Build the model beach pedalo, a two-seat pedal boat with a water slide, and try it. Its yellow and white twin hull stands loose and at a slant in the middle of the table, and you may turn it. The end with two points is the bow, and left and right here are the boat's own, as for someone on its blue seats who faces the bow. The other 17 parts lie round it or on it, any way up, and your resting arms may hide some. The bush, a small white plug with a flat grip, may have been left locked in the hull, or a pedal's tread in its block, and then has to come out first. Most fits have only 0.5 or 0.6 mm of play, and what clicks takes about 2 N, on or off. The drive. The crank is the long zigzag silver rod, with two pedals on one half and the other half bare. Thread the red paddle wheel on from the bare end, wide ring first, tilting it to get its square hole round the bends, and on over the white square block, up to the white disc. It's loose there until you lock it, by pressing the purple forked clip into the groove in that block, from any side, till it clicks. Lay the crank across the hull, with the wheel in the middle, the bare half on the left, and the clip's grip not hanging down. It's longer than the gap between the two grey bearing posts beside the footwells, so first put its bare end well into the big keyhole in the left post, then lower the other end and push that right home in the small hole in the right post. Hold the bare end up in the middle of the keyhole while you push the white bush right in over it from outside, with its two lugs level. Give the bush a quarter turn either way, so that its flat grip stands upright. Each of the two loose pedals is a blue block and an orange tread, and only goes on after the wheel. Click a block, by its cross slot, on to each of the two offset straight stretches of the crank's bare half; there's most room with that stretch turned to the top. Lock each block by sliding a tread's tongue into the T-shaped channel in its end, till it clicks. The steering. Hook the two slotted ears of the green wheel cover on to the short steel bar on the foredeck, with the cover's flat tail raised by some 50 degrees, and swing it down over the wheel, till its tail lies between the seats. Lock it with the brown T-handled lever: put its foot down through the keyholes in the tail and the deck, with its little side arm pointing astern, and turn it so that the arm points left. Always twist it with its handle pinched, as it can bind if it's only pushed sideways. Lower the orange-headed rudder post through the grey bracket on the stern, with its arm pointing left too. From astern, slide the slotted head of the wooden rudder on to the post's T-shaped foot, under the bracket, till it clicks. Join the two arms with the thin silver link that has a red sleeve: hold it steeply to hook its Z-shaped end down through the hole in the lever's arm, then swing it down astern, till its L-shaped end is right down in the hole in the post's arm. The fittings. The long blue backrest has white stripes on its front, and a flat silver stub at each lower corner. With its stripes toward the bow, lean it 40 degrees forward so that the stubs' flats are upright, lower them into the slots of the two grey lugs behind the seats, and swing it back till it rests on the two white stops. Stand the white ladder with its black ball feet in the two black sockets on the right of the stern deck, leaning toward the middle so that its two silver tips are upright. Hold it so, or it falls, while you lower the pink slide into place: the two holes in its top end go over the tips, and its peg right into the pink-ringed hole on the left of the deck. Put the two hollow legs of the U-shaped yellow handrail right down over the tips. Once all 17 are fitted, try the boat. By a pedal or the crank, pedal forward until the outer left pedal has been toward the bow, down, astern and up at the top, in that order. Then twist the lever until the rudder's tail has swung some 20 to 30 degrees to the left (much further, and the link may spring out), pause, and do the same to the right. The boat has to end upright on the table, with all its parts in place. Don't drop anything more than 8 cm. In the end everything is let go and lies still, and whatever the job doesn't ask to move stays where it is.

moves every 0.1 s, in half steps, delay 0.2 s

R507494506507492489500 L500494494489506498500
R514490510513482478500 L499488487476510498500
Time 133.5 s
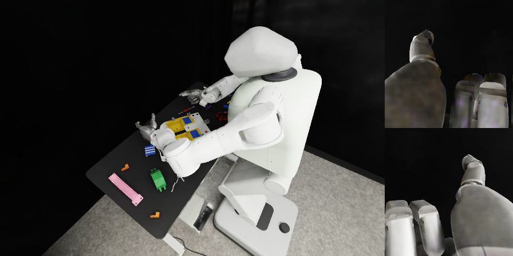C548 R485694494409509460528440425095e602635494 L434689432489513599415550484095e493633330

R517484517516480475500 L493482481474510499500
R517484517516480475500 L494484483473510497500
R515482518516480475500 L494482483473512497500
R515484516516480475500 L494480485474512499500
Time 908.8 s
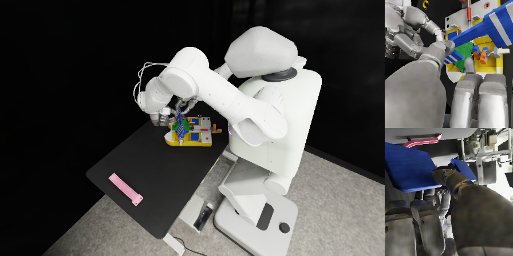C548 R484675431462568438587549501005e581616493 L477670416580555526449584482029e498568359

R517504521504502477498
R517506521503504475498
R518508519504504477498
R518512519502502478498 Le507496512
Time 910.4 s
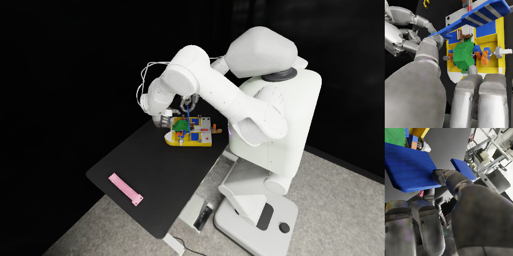C548 R496683444502583445600495497005e584605495 L479672417578555529447583484071e499568361

R507508508501502491498 L517520504508500505505
R509510507501502491498 L518522502508498505500
R507508506502500493498 L513516501
R505506507501500491498 L511516502505500502500
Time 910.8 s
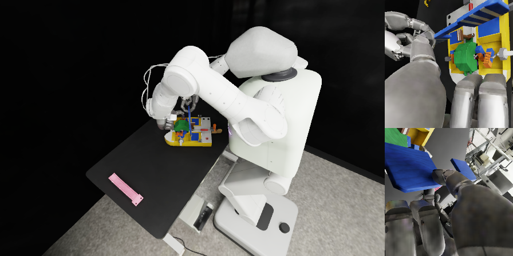C548 R498685446509584446599487495005e583604495 L483677417575557534443582490092e498568360

R507508508500500489498 L514520503506500504500
R509510507503500490498 L518522502507498506500
R509510507503500490498 L519522504508498505500
R507508508500502489498 L519522504508498505500
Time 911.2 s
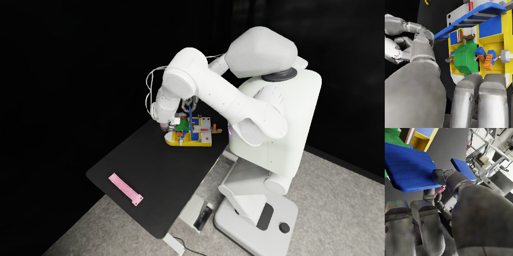C548 R499686448514583447598480495005e582604494 L486681418573557537441580493092e498569360

R507508508500502489498 L518522502508498505500
R509510507503500490498 L518522502508500505500
R506508504502500493498 L513516501
R504508505502500493498 L513516501505498502500
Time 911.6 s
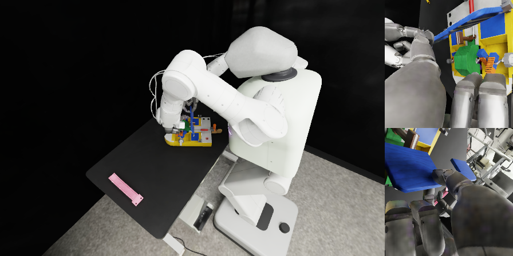C548 R501688449519583447596474494005e581604494 L490685419571558541438579497092e497571360

R507510508501500491498 L516518503508498503500
R509510507500502489498 L519522504508498505500
R509510507500502489498 L519522504508498505500
R507512508502500489498 L518522502508500505500
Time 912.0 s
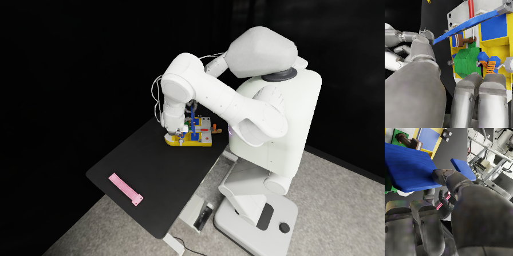C548 R502690451524582448594468493005e580604493 L493689420568557545436576500092e495574360

R509512507502500489498 L518522502508500505500
R509510507501500491498 L519524504508498503500
R507508506502500493498 L513516501
R506510504501500491498e489494493 L513516501505500502500
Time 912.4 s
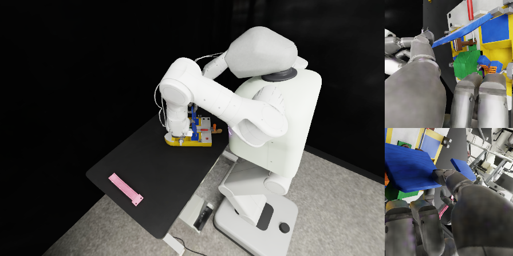C548 R503692452529581449592461492005e579604492 L497693420566557549433574504092e494578360

R507512506501502491498 L516520503508498505500
R507512506501500491498 L520522501508498505500
R509514507502500489498 L519522504508498505500
R509514507500500489498 L519522504507500506500
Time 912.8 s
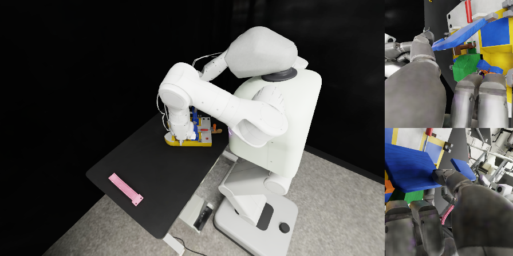C548 R505694454534579449589455491005e577604491 L500697421564556553431572508092e492583361

R507514508501502491498 L518522502506500504500e485534484
R508512505501502491498 L518522502508498503500e484538476
R507510506501500491498 L511518500505496502500
R506512504502500493498 L511514500505500502500
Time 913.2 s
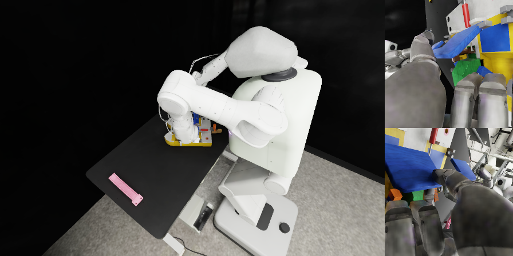C548 R506697455539577449585449490005e575605490 L504702422561555557428568511092e490588360

R505514502 L511514502506500504500
R505516502500500496498 L513514501506498504500e490530478
R503514503 L511512502e489530472
R504512500500500496498 L508514499503498503500
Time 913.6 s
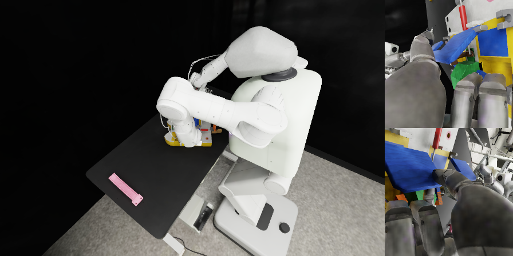C548 R507700456542576450584446489005e574606489 L507704422560554559426566514092e489594358

R505512502 L506512500
R503510503 L508510499503500501500
R503508501499500498498 L507508502505500502500e494524479
R503508501500500496498 L507508502e494526472
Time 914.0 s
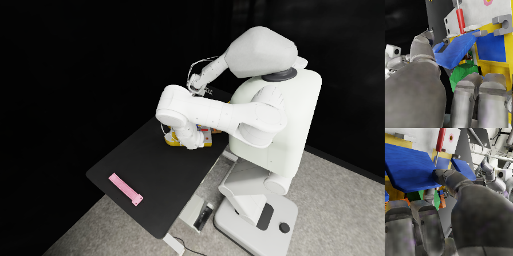C548 R507702457543575450582445488005e573608488 L508707422558554561425565514092e487598354

R503508501 L504508499
R503508501 L504506500503500501500
R503506501 L504506500
R503506501 L504506500501498502500
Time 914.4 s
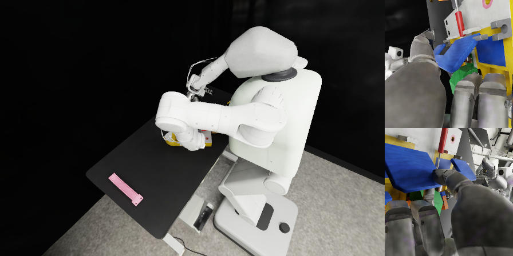C548 R508703457545574450581443488005e572609488 L509708423558553562425564516092e487602352

R503506501501500497498 L503506501503498501500e497518480
R503506501e491498493 L504506500e497522475
R503506501 L503508497501500502500
R500504500499498498499 L504506500
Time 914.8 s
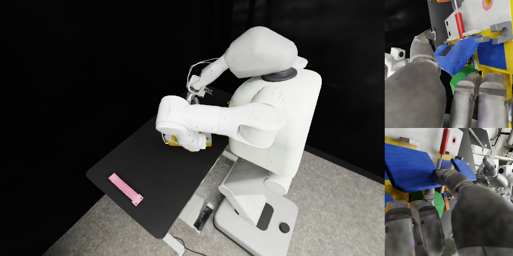C548 R508704457545574450581442488005e572609488 L510709423557552563424563517092e486604350

R503506501 L504506500503500501500
R504506500 L504506500e499518485
R503506501501500497499 L504506500503500501500e500518483
R501506502 L502506499
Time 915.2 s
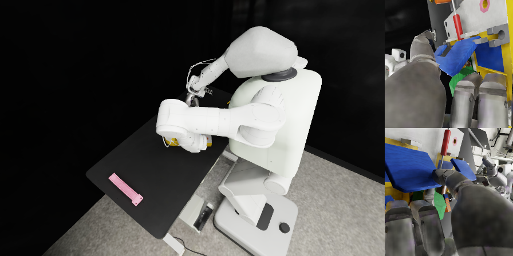C548 R508705457546573450580442488005e571610487 L511710423557552564424562518092e486607349

R502504499
hold
hold
hold
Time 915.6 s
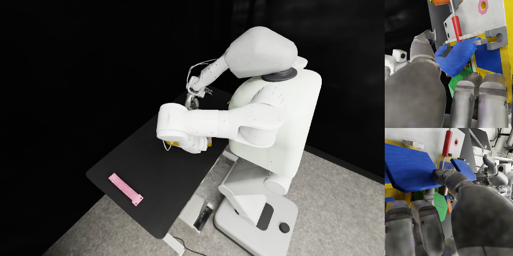C548 R508706457547573450580441488005e570610486 L512711423557552564423561518092e486609347

hold
R501504502499502496499
R501506502500504494499
R502504499
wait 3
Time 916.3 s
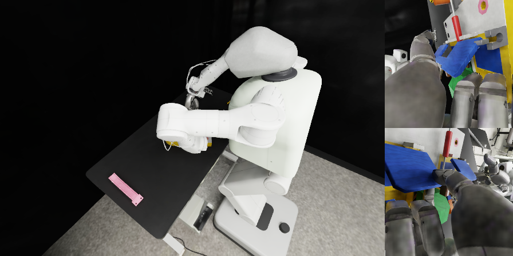C548 R508707458548572449578439487005e570611486 L512711423557552564423561518092e486609347

hold
R502504499
R501506497504500499499
R499506498
R499504498504500499499
R499506498
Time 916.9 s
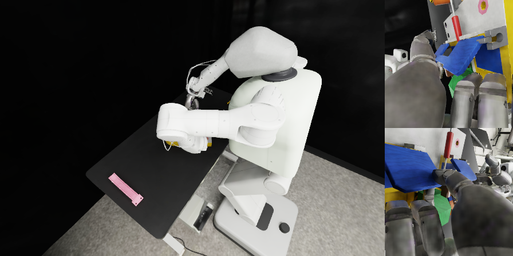C548 R509708457548572450578438486005e570611486 L512711423557552564423561518092e486609347

R499506498503500501499
hold
hold
hold
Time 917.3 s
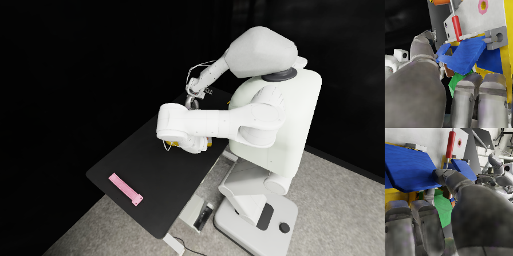C548 R509709457548573452577439484005e569611485 L512711423557552564423561518092e486609347

hold
R500502500
R500506500497500499499
R500508500
R500506500
R500506500
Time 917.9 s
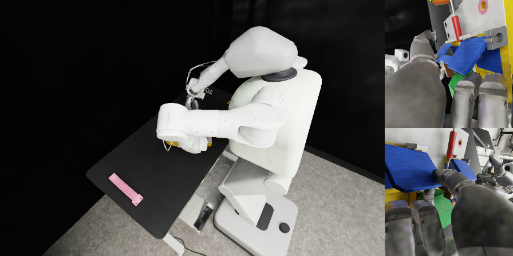C548 R509710457548572451577438485005e569612485 L512711423557552564423561518093e486609347

R501508502497500499499
R501508502
R500506500
R500506500497500499499
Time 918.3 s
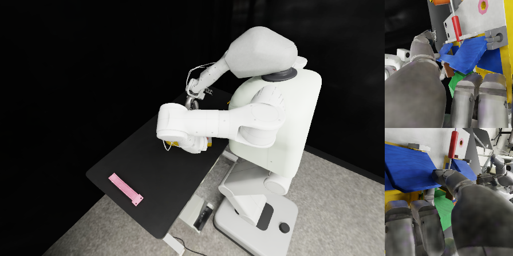C548 R508711458549572450577438486005e569614484 L512711423557552564423561518093e486609347

R502508499
R502508499497498499499
R500508500
R500504500
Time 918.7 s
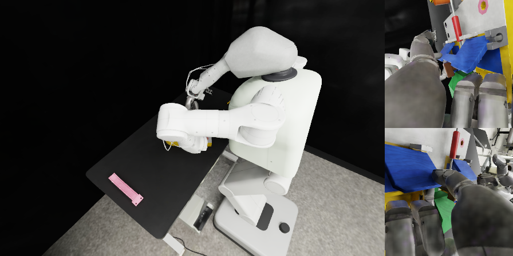C548 R508712458549571449577437487005e568615484 L512711423557552564423561518093e486609347

hold
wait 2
R504498500500500511499
R508496499500500522499
R509496501500502523499
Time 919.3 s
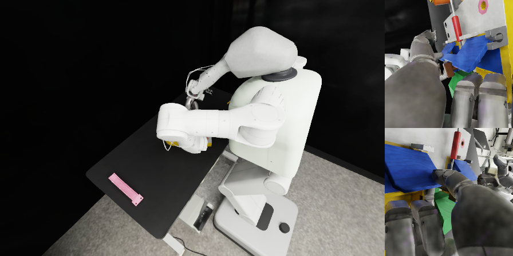C548 R509713458548571449578438488005e569615484 L512711423557552564423561518093e486609347

R509496501500502523499
R509496501500500523499
R509496501500500522499
R509496501500500522499
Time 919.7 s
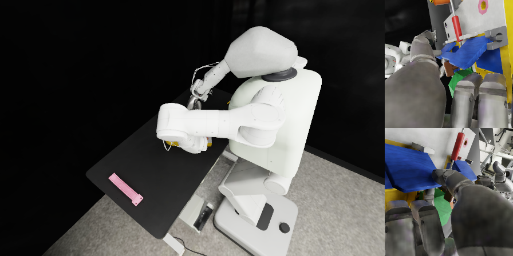C548 R510712458535578449587453487005e575612490 L512711423557552564423561518093e486609347

R509496501500500523499
R511498500500502523499
R511498500500502523499
R509498501500500523499e521494511
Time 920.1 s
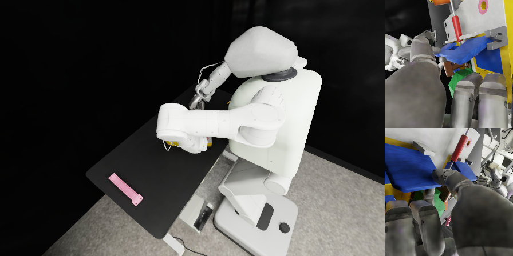C548 R512711458519584449595470487005e582611494 L512711423557552564423561518093e486609347

R509498501500500522499e518496508
R507500502501500513499
R507500502500500511499
R506500500501500515499
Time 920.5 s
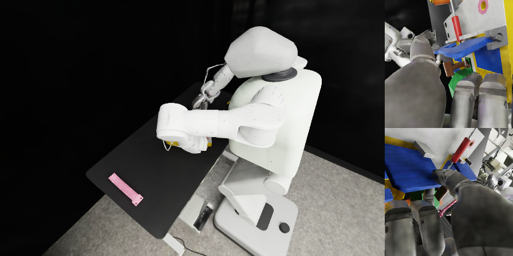C548 R514710458508586449598484487005e586611496 L512711423557552564423561518093e486609347

R506500500501502515499
R507500502499502515499
R507502502499500515499
R506502500501500515499
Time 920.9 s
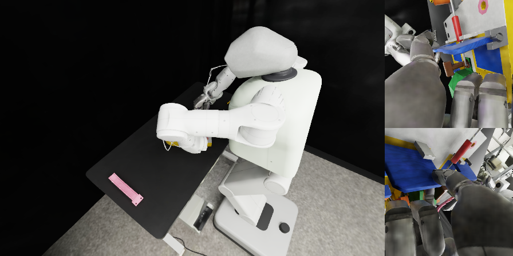C548 R515710458497586450599495487005e590612497 L512711423557552564423561518093e486609347

R506500500501500515499
R507502502499500515499
R507502502499500515499
R506502500499502515499
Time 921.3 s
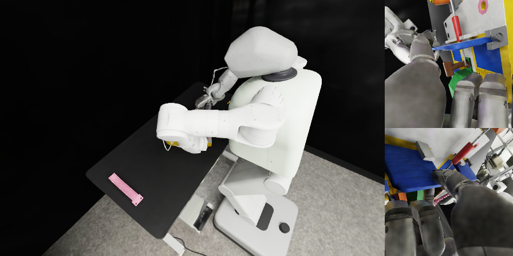C548 R516710458488586450599507487005e593613498 L512711423557552564423561518093e486609347

R506502500499502515499
R507502502501500515499
R504502500501500508499
hold
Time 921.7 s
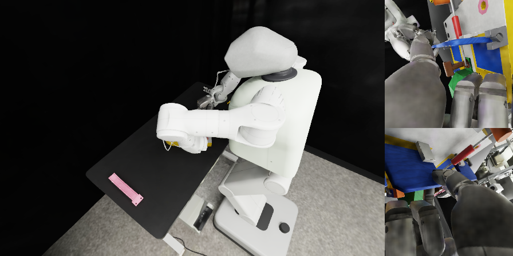C548 R518711458478584450598518488005e595615499 L512711423557552564423561518093e486609347

hold
hold
R500500500500502500522
R500500500500502500522
R501500502500500500514
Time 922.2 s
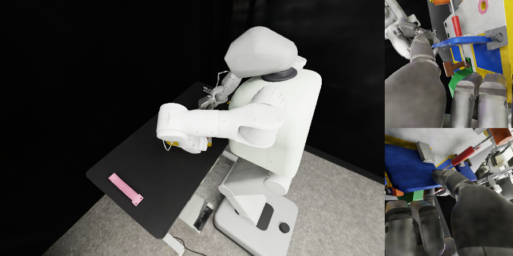C548 R518711458477583450597519487006e595616499 L512711423557552564423561518093e486609347

hold
hold
hold
hold
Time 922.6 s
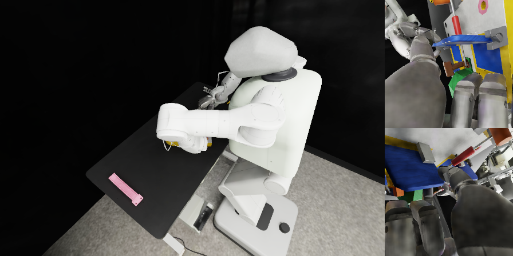C548 R518711458477584450597519487020e596615499 L512711423557552564423561518093e486609347

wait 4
R501490504
R503478507
R503482507
R504482509
R505478509
R503482507
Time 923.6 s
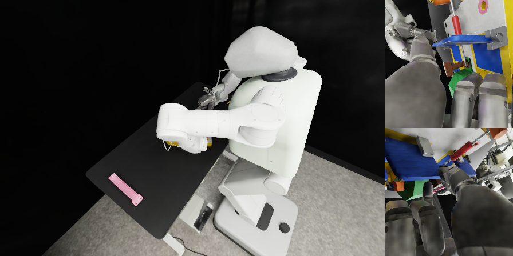C548 R518707459477583450597519487020e598613500 L512711423557552564423561518093e486609347

R503482507
R505478509
R505482507
R501492504
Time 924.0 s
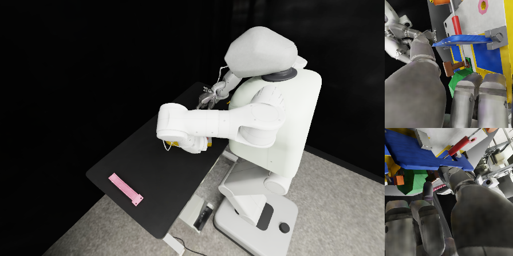C548 R519703461477583450597519487020e600611500 L512711423557552564423561518093e486609347

hold
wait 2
R506502511499504498507
R510502522499508498507
R510502526500510500500
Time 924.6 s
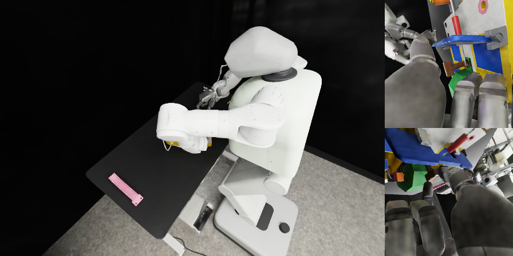C548 R520701462477584450597519486023e603610501 L512711423557552564423561518093e486609347

R510502526498510501500
R513504527497510499500
R513504527499510498500
R510502526500510500500
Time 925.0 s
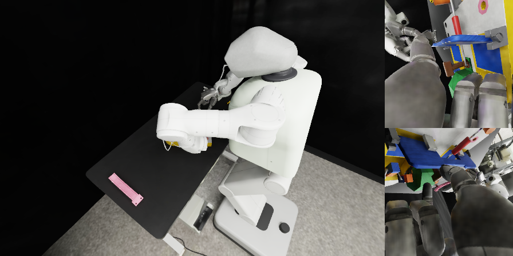C548 R522702468474583451596518479026e606610501 L512711423557552564423561518093e486609347

R510502526498510501500
R510502526497510499500
R512502525499510498500
R512502525500510500500
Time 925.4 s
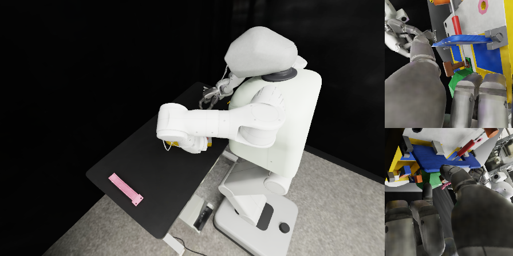C548 R524702472471583452595518473026e609610502 L512711423557552564423561518093e486609347

R510504526500512500500
R511504528500512500500
R511502528497510499500
R510502526497510499500
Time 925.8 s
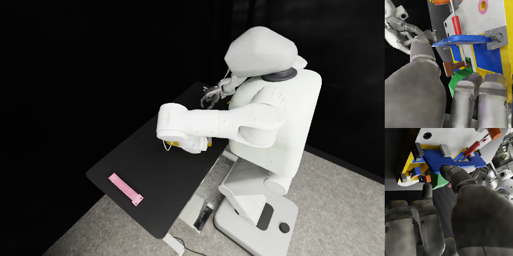C548 R527703478467583455592517465026e613610502 L512711423557552564423561518093e486609347

R510502522500508500500
R509502524500510500500
R510504526500512500500
R511504528497512499500
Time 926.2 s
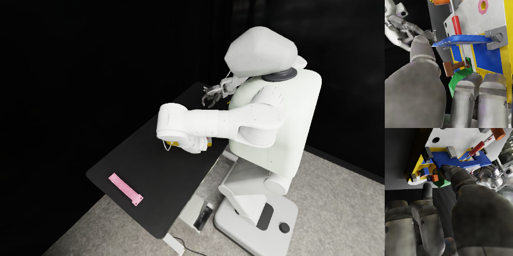C548 R529703484465583456590516458026e616610502 L512711423557552564423561518093e486609347

R511502528497512499500
R510502526500510500500
R510502526500512500500
R510504526497512499500
